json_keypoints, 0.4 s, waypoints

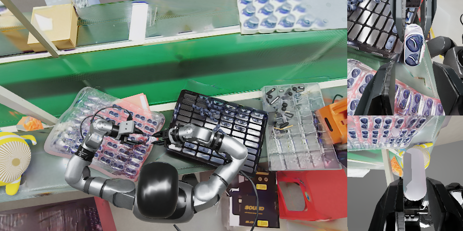R 219 59 235, -8 86 -50, -99 0 16, 23. L 223 112 245, -10 -82 -56, -99 1 16, 40. Camera 42 -28 1139, 30 1 -95, 3 -100 0
{"right": {"points": [228.5, -44.1, 295.5, 240.5, 59.0, 231.7, 198.2, 59.2, 238.4]}, "left": {"points": [234.7, 210.8, 312.2, 193.1, 112.6, 249.5, 252.6, 112.1, 239.7]}}

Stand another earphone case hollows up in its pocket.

{"right": {"points": [228.5, -44.3, 295.7, 234.2, 58.9, 232.9, 204.5, 59.1, 237.6]}, "left": {"points": [233.0, 184.6, 295.6, 192.1, 86.8, 232.5, 248.5, 85.9, 223.2]}}
